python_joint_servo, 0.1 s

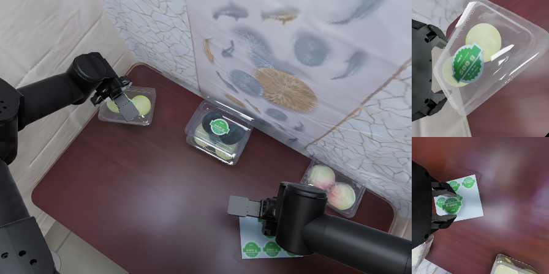R joints 87 -160 -58 -112 -46 56 25, 336 -57 76, -1 0 -100, 93 38 -1, 48. L joints -67 68 -100 -67 -24 -5 -49, 424 581 43, 11 31 -95, -94 34 0, 99. Camera 178 53 980, 28 18 -94, 53 -85 0
right.servo_j([1.521, -2.792, -1.007, -1.956, -0.809, 0.975, 0.428])
right.gripper.move(0.048)
left.servo_j([-1.163, 1.180, -1.741, -1.161, -0.415, -0.080, -0.851])
left.gripper.move(0.099)

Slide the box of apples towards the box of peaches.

right.servo_j([1.460, -2.746, -0.983, -1.926, -0.778, 0.914, 0.499])
right.gripper.move(0.037)
left.servo_j([-1.138, 1.264, -1.740, -1.386, -0.400, 0.040, -0.882])
